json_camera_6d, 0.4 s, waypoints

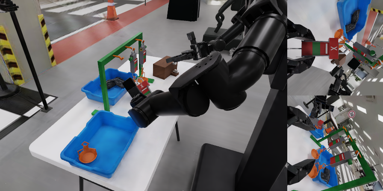R 156 -206 1203, -90 34 -27, -33 -13 93, 82. L 29 10 994, 14 -17 97, 80 -56 -21, 44. Camera 721, 0 -83 -57
{"right": {"position": [0.156, -0.206, 1.203], "rotation": [-0.287, -0.930, -0.229, -0.335, -0.127, 0.934], "gripper": 0.082}, "left": {"position": [0.029, 0.010, 0.994], "rotation": [-0.581, -0.812, -0.062, 0.802, -0.558, -0.213], "gripper": 0.044}}

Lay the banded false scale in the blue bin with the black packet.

{"right": {"position": [0.166, -0.230, 1.225], "rotation": [-0.303, -0.864, -0.402, -0.187, -0.360, 0.914], "gripper": 0.082}, "left": {"position": [-0.017, 0.038, 0.957], "rotation": [-0.517, -0.851, 0.095, 0.852, -0.523, -0.042], "gripper": 0.030}}
